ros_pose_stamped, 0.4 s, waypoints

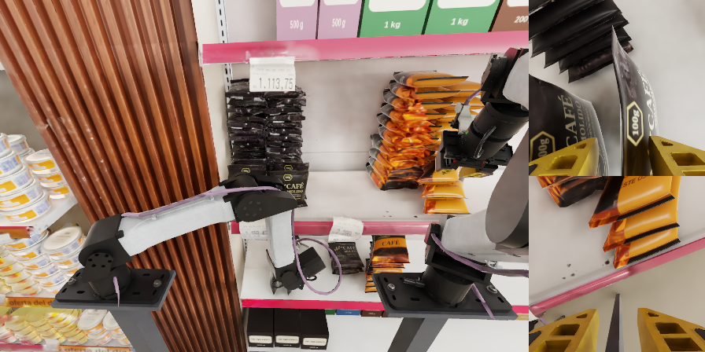R 176 -393 548, 47 -17 -87, -35 -94 0, 26. L 261 -57 110, 71 -4 -70, -29 -93 -24, 32. Camera -271 -15 801, 86 6 -50, 5 -100 -4
right_pose: {position: {x: 0.1756, y: -0.3930, z: 0.5480}, orientation: {x: 0.951, y: -0.170, z: 0.256, w: 0.044}}
right_gripper: {position: 0.0256}
left_pose: {position: {x: 0.2611, y: -0.0566, z: 0.1105}, orientation: {x: -0.905, y: 0.182, z: -0.382, w: 0.053}}
left_gripper: {position: 0.0318}

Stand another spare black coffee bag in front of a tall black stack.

right_pose: {position: {x: 0.1758, y: -0.3932, z: 0.5480}, orientation: {x: 0.951, y: -0.170, z: 0.256, w: 0.044}}
right_gripper: {position: 0.0257}
left_pose: {position: {x: 0.2604, y: -0.0614, z: 0.1084}, orientation: {x: -0.906, y: 0.188, z: -0.376, w: 0.045}}
left_gripper: {position: 0.0331}
